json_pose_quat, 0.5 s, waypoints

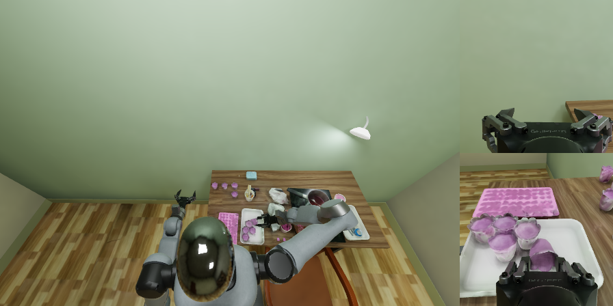R 336 -234 20, 17 75 -64, 98 -21 1, 41. L 543 228 168, 95 -14 -29, -15 -99 -1, 102. Camera -98 -64 1289, 65 -2 -76, -6 -100 -3
{"right": {"position": [0.336, -0.234, 0.020], "rotation": [0.262, -0.706, -0.570, -0.330], "gripper": 0.041}, "left": {"position": [0.543, 0.228, 0.168], "rotation": [0.041, 0.800, -0.062, 0.596], "gripper": 0.102}}

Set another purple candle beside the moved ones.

{"right": {"position": [0.337, -0.252, 0.059], "rotation": [0.259, -0.701, -0.586, -0.312], "gripper": 0.024}}
